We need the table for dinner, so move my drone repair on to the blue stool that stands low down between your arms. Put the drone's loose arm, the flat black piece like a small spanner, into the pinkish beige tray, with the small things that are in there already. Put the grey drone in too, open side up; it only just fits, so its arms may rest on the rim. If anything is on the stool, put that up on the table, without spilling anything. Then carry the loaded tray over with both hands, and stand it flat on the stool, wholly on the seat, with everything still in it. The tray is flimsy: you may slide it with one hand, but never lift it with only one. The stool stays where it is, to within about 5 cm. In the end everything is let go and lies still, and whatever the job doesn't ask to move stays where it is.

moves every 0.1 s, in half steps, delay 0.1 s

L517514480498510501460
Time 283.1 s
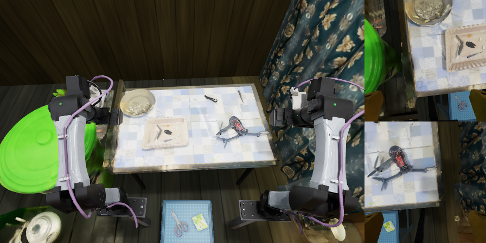C557 R595660351501590543600501496093 L419659355504589545600498494093

L533530460496520500460
L532526461498520501478
L541520454501526502500
L548520450503530501500
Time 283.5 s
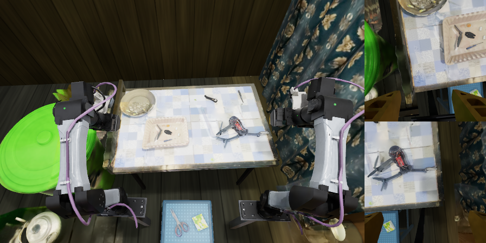C557 R595660351501590543600501496093 L421664351506591541599498489052

L558532438500536500500
L546522454502530499500
L547522455502530499500
L551528451501532497500
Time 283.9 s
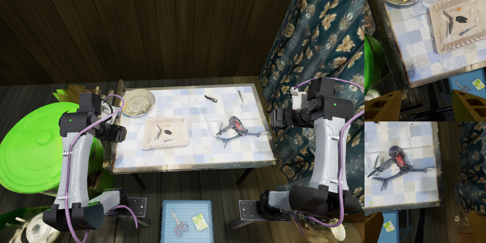C557 R595660351501590543600501496093 L428669342510592538597499476052

L561538439499538498500
L546526454501530497500
L546524454501528497500
L549530452499530498500
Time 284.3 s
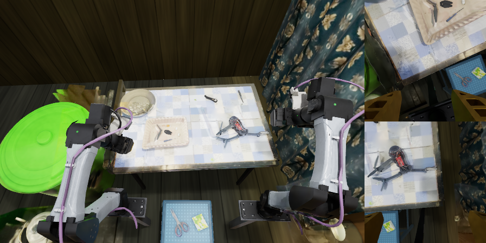C557 R595660351501590543600501496093 L435675335515593535593499462052

L556540439497534499500
L539526453499524498500
R494508510502496499460 L535526455500518500500
R487516523503492501460 L539530453498518501500
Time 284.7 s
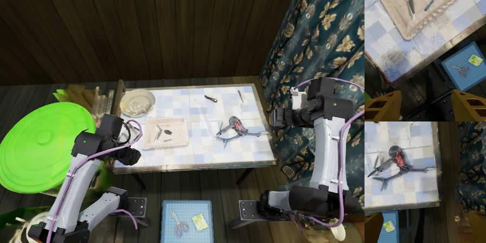C557 R595660351501590543600501496093 L442680327520593529584498446052

R481522532504488500480 L547542439496524502500
R484514531506490499500 L530530457498514501500
R482516539509488500500 L525532462501512502500
R478520545512486501500 L530538462501516502500
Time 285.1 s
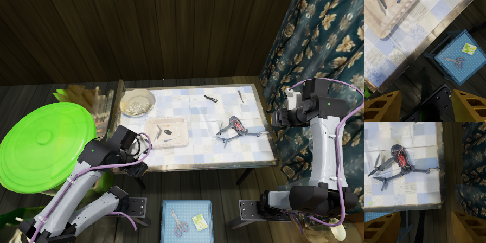C557 R593663353499591542600501500054 L450686318524594523574497433052

R474526550512484501500 L538546451499522503500
R468528560513480500500 L539552453499524503500
R464528566514476502500 L537554458500524504500
R465524563514478502500 L531550468501520502500
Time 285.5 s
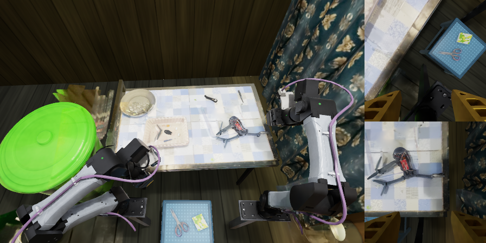C557 R591668357497590544600501505054 L456693310525595517563497422052

R464526566515476503500 L531554473501522502500
R459528569518474504500 L532560474503524501500
R462524562516476505500 L529552478503524501500
R459526564516476505500 L528556481503526501500
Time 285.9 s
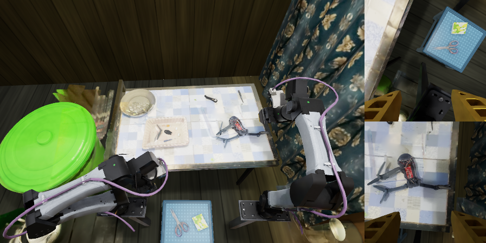C557 R587674365493588546599500514054 L460702303525596511549497413052

R455526570518474504500 L531562482503530501500
R460522561516476505500 L526558484502528504500
R456526563516474505500 L525564483502536504500
R455526566517472507500 L528566485503540501500
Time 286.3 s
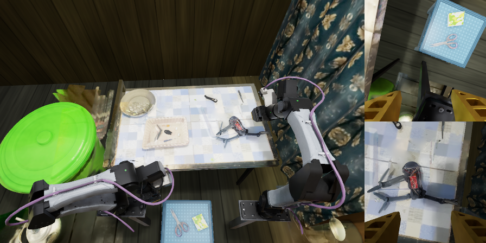C557 R582680373488587548597500523054 L464712299523597506536498407052

R458522558516476505500 L524560485503538501500
R455526562516474505500 L525562483502540499500
R454528564517472507500 L530566480501544497500
R458522558515474508500 L526558480499540498500
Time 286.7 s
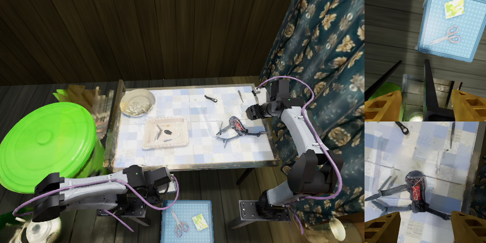C557 R577686381482584551595500532054 L466724298519598503519500402052

R454528560515474508500 L526562477498542501500
R451528562515472508500 L532566474499546498500
R454522555515474508500 L527560475496540497500
R453526558515472508500 L525564474497542499500
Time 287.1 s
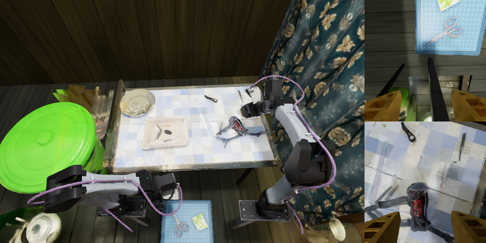C557 R573692389476582552591501541054 L469735296514599501500501400052

R452524563518472509500 L529566474498544496500
R453516558517474507500 L526558473496540497500
R449516563518472509500 L522564473497542499500
R448508570521472510500 L529566474496546497500
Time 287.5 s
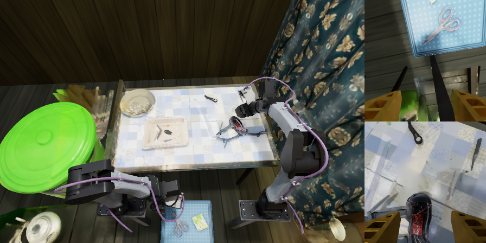C557 R568701395470581550587502549054 L471746293510599499482500402052

R454498567521474510500 L523560475496540497500
R451500571521472510500 L524562472497542499500
R447504572522470511500 L527566470498546496500
R452500563521474510500 L524558472497540499500
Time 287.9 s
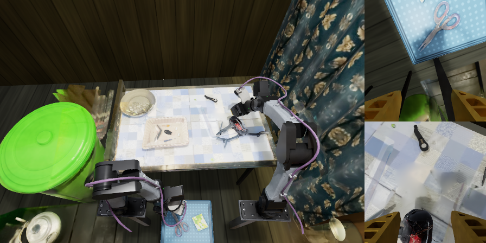C557 R564706402464579550582502556054 L474757291507600497464500407052

R449508563519472510500 L532560474498542496500
R446510566519470510500 L546562476499544494500
R452502563519474510500 L540556477500540496500
R448508561517472511500 L531560477501542497500
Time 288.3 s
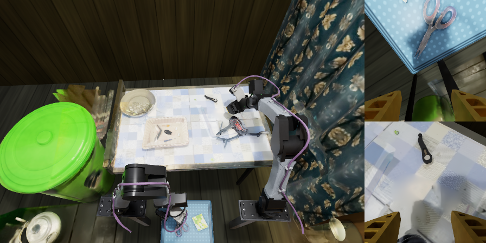C557 R559711411457576549577502564054 L476768287504600497447499415052

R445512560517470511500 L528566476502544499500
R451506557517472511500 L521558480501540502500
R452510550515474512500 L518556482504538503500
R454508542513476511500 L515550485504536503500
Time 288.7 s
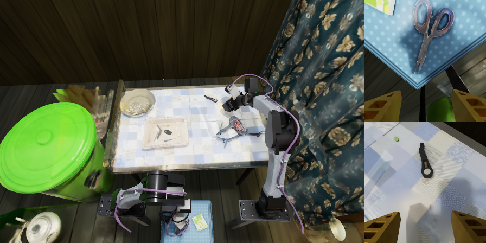C557 R555716418451573547571502571054 L480778284503600496433499426052

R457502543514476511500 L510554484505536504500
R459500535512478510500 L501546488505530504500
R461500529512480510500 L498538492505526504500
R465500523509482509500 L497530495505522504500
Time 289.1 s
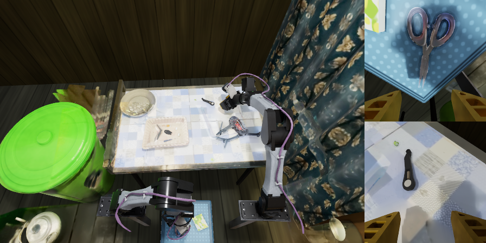C557 R552719423447571546567501575054 L483785282503600496424500435052

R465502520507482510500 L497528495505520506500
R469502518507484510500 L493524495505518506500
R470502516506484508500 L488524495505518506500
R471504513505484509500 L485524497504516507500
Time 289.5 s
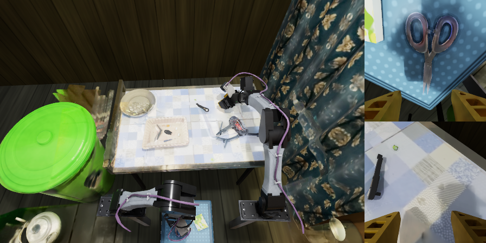C557 R550720427444569546564500577054 L485789281503600498418501442052

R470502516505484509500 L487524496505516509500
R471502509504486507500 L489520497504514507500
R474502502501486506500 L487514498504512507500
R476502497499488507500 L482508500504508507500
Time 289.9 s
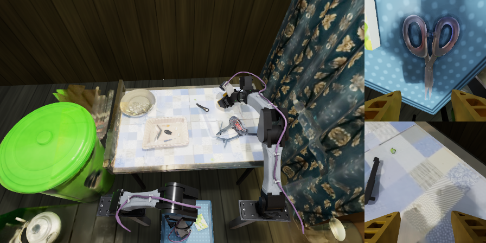C557 R549721429443567546562498579054 L486792280503600498416502446052

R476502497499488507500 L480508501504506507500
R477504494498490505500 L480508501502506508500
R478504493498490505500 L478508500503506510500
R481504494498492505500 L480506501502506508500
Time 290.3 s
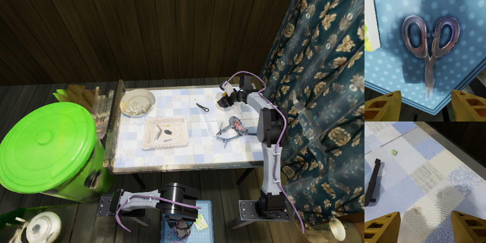C557 R548721429441567546560498580054 L486792280503600499415502447052

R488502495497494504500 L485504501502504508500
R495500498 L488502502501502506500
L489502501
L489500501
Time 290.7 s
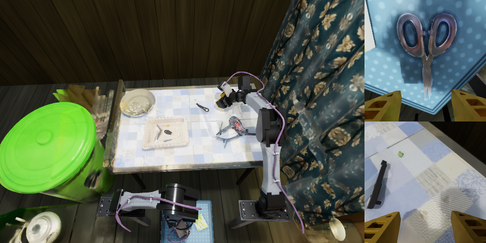C557 R546721429438566543558500582054 L485793280501600499414501449052

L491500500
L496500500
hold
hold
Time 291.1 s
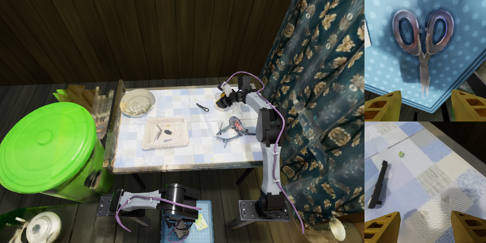C557 R546721429438566543557501582054 L484793280500600499414499449052

hold
R487496484497500495500
R473494469495498491500
R453488448490496485500
R444482432489496479500
R454462438492498477500
R470440450498500479500
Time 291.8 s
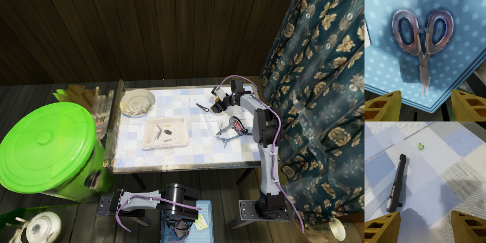C557 R536726421439572533553506585054 L483793280500600499414499449052

R482434462503502480500
R500444473503504485500
R513458482502506487500
R518468491503508489500 L501520502
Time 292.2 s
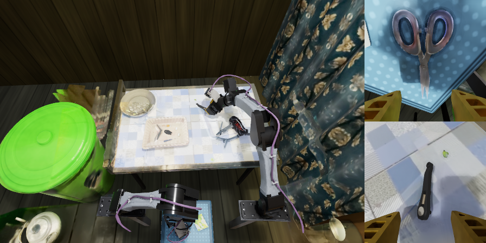C557 R530722415442576530550504586054 L483793280500600499414499449052

R517468493504508491500 L502540504
R502484504505506493500 L506558503
R486502512505506493500 L522564502501500493500
R470520520506504495500 L532550501499500489500
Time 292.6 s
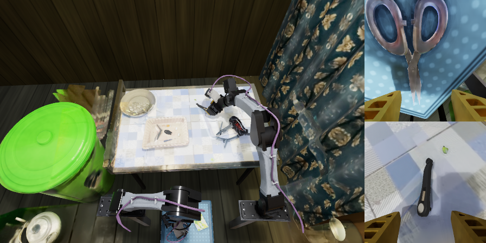C557 R531723415444578530551503586054 L479800281494600500414495449052

R459538530507504496500 L537536501500500487500
R466544538506506499500 L534520500498500488500
R477546539505508497500 L530516500499500489500
R488534538506510499500 L528514501499500489500
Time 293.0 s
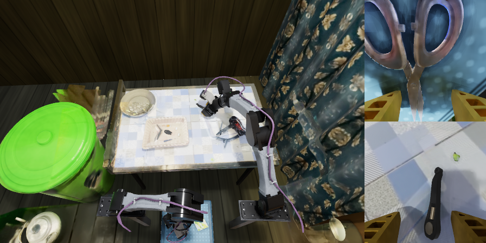C557 R525726415445578529549503587054 L480806280495600500414496449052

R491520539509510500500 L523516501500500491500
R492506536509508500500 L523512501500500491500
R494508528509506500500 L523512501500500491500
R497508524506506499500 L523512501500500491500
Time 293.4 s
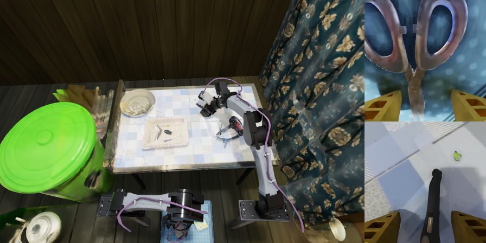C557 R523730418445578530551503586053 L481806280496600500414496449052

R499508521506506499500 L523512501500500491500
R499508521506506499500 L523512501500500491500
R499508521506506499500 L523512501500500491500
R500508518506506499460 L523512501500500491460
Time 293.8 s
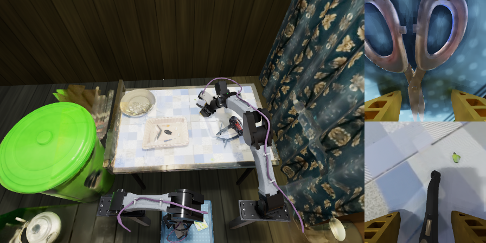C557 R523730418446578531551502586053 L481806280496600500414496449052

R500506513504504500460 L523512501500500491460
R501506506502502499468 L510510497495500496468
R501506502500502500484 L503510496495500498484
R502506499499500498485 L503510496495500498484
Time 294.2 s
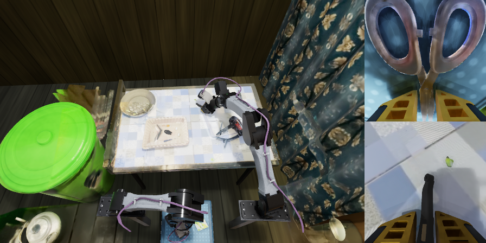C557 R523730420446577534553500585016 L483807281499600502414500449016

R502506499497500499485 L503510496495500498484
R501506497497500499485 L503510496
R502484495 L503494496
R501462493 L502478495
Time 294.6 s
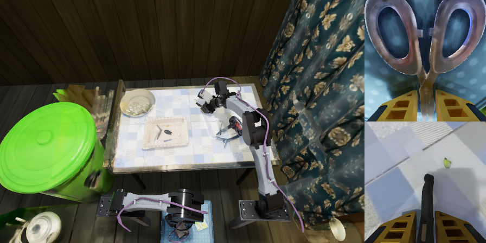C557 R523730421446577534553499585016 L483807281499600502414500449016

R503430492 L502454495
R501398493 L509430495494500497490
R501390488 L515420494495500496490
R502392483 L528424492494500492490
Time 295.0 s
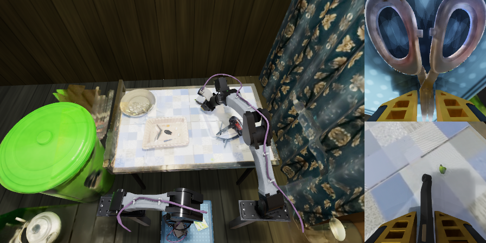C557 R522725423447577535553499585016 L481802282497600502414499449016

R504418478 L526448493495500494490
R504434478 L511466494
R503442480 L504478495
R502440486 L506480495
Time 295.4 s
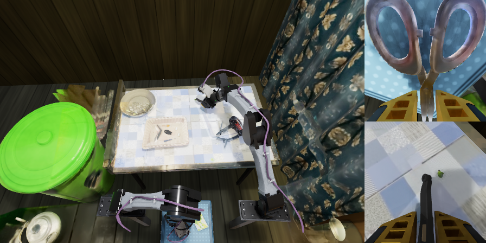C557 R523720422447579532553501585015 L483797281500600502414501449016

R501438488 L511480494
R500436491 L511480494494500497490
R499436494506498503490 L513482495495500496490
R499438498508498503490 L511486494
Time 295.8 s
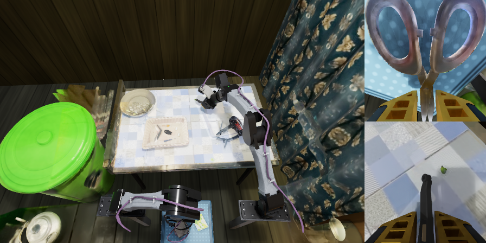C557 R523720420448580530553503584015 L483796281499600502414500450016

R498450501508498503490 L506494495
R498474501505498502490
hold
R498516496
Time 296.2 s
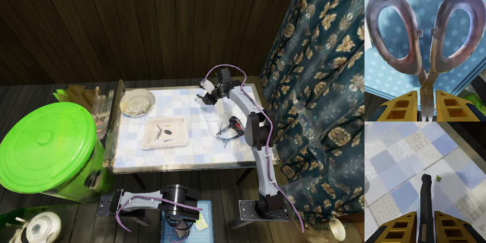C557 R523711421447577534553499585015 L484794280501600500413501450016

R498520496
R498518496
R498518496
R498518496
R498518496
R499518498
R501516497
R501516497
R501516497 L501470502500490500490
R501516497 L501440502500478500490
R499514498 L503442501500478500490
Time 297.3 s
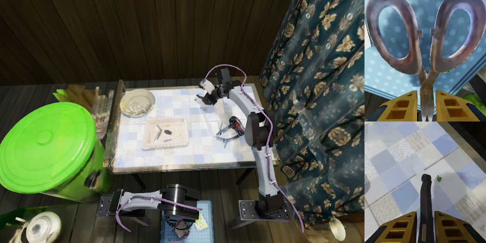C557 R523711421447578534553499585015 L484792280500600500414500449016

R500512500 L506436499500472500490
R500510500 L494434501500468504490
R498510501 L489420501500462504490
R498510501 L488438502500468504490
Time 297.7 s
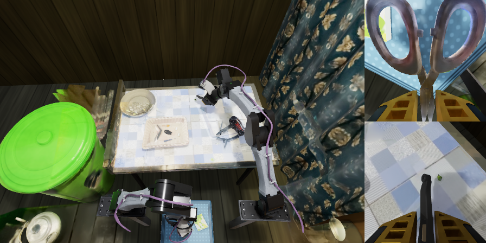C557 R523711420447578534553499585015 L486781280503600500420502440016

R498508501 L486440503500468509490
R498506501 L486436503500466509490
L486420503500462509490
L488436502499468507490
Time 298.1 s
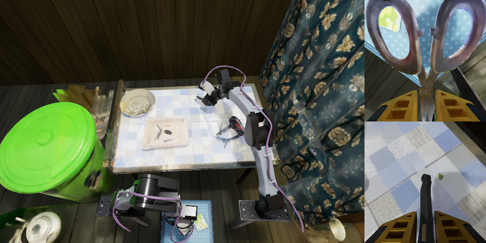C557 R523713420447578533553500585015 L486769280503600500429502430016

L484438504500466509490
L479436502499464512490
L484418504500460509490
L495434503500466504490
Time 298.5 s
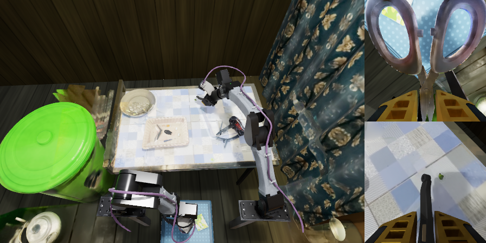C557 R523713420447578533553500585015 L484758280502600500439501421016

L498432501500466504490
L501428502500464504490
L505410502499460503490
L512426501500468500490
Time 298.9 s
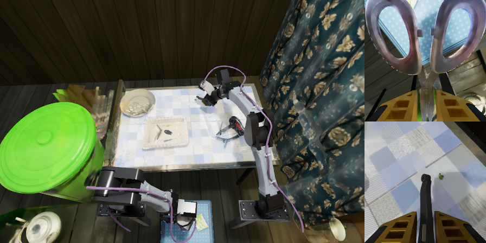C557 R523713420447578533553500585015 L483747281501600500451500413016

L507426501499466503490
L499424503501464506490
L502408504500460504490
L508422503500468500490
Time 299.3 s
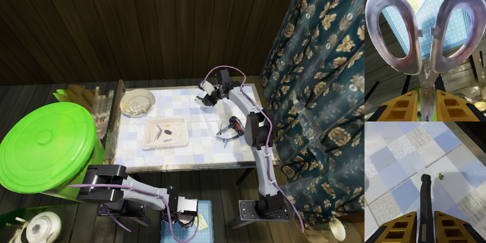C557 R523713420447578533553500585015 L483737280500600500461500408016

L502422508501464502490
L491422514500458504490
L495420516500458504490
L492416529500452500490
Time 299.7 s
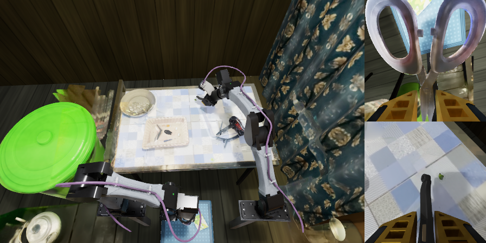C557 R523713420447578533553500585015 L482724281500600500477500403016

L483420541501448502490
L484442533501458502490
L477450543501456502490
L471458553501454502490
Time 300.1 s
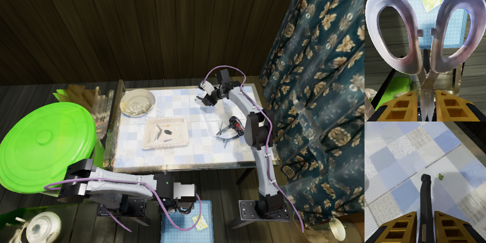C557 R523713420447578533553500585015 L480715286501600499497499400016

L480464549502460499490
L478472552504464498490
L475480560504464498490
L474486563504464498490
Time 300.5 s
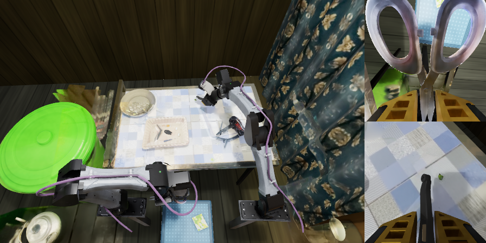C557 R523713420447578533553500585015 L474710294499600499518499402016

L467494567502464499490
L459502569503468501490
L456508568502470504490
R486494487500496500490 L457506570501472502490
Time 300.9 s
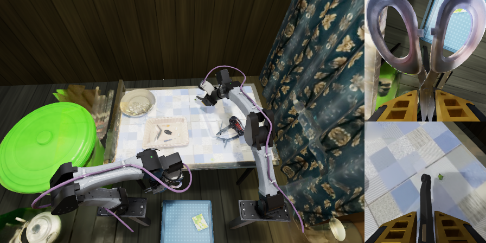C557 R523713420447578533553500585015 L469709303501600499537499407016

R473488474500490500490 L458506571503474501490
R465486464500488500490 L460506570503474501490
R453480448500482500490 L462508569503476501490
R448466439503478501490 L464508570504476500490
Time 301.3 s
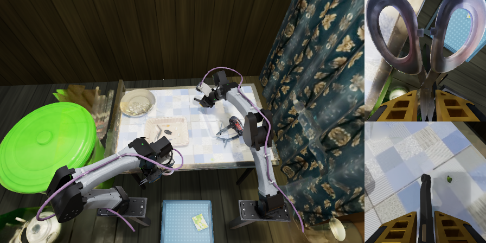C557 R519714418446578531551501586015 L461711314500600499555499417016

R442444436508476503490 L465510577504474500490
R439428435511474503490 L468512582504474500490
R437416436514474506490 L470512585504474500490
R438416437514472506490 L473508591506474499490
